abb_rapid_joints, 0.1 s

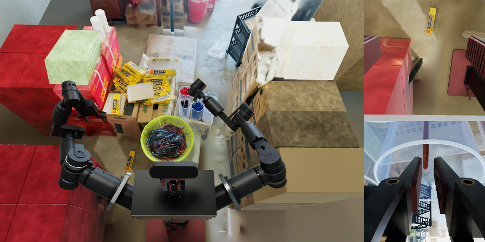R joints -28 83 65 -49 7 81 -113, 726 -182 151, 53 -25 -81, 43 90 0, 14. L joints 36 53 -90 -111 -79 142 -69, 379 471 356, 4 1 -100, 3 -100 -1, 86. Camera -197 -10 1442, 47 -2 -88, 0 -100 2
T_ROB_R: MoveAbsJ [-28.3,83.2,64.9,-49.3,6.7,80.8,-112.9], vmax, fine, tool0;
T_ROB_R: g_MoveTo 14.0;
T_ROB_L: MoveAbsJ [35.5,52.6,-90.4,-111.0,-78.6,142.4,-69.3], vmax, fine, tool0;
T_ROB_L: g_MoveTo 85.6;

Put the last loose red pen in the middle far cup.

T_ROB_R: MoveAbsJ [-28.2,82.9,65.0,-49.6,6.8,81.1,-113.0], vmax, fine, tool0;
T_ROB_R: g_MoveTo 13.6;
